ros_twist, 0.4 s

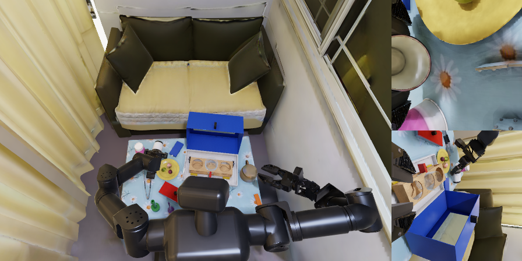R 331 -328 247, 56 75 -34, 80 -60 0, 31. L 592 259 22, 62 8 -78, 14 97 21, 73. Camera -143 45 1392, 54 -3 -84, -5 -100 1

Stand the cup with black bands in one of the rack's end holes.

right_twist: {linear: {x: 0.000, y: 0.000, z: 0.000}, angular: {x: 0.00, y: 0.00, z: 0.00}}
right_gripper: {position: 0.032}
left_twist: {linear: {x: -0.007, y: -0.010, z: 0.143}, angular: {x: 0.00, y: 0.00, z: 0.00}}
left_gripper: {position: 0.067}
